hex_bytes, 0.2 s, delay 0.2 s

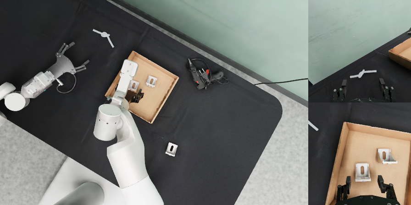R -82 831 109, 16 87 47, 95 0 -32, 58. L -267 808 232, 74 13 66, 59 35 -73, 70. Camera 889, 0 100 7, 100 0 0

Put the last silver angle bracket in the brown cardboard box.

73E90975480080080027B800800800800800800000
